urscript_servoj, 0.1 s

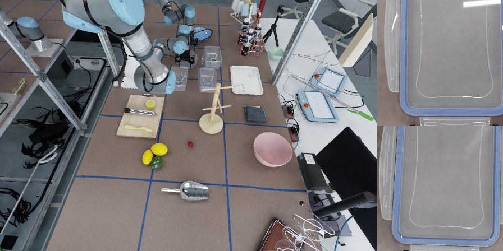R joints 16 -32 72 -83 100 -6, 315 115 17, 1 5 -100, 99 -10 0, 88. L joints -29 -95 -106 -115 -111 25, 335 344 15, -1 -5 -100, -100 10 1, 88. Camera 396 -1134 1002, -2 57 -82, 100 5 1
servoj([0.2780, -0.5578, 1.2574, -1.4542, 1.7448, -0.1090]) # right
rq_move(0) # right
servoj([-0.5119, -1.6549, -1.8482, -2.0046, -1.9303, 0.4410]) # left
rq_move(0) # left

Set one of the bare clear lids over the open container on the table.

servoj([0.2730, -0.5597, 1.2327, -1.4304, 1.7417, -0.1068]) # right
servoj([-0.5018, -1.6626, -1.8229, -2.0272, -1.9230, 0.4346]) # left
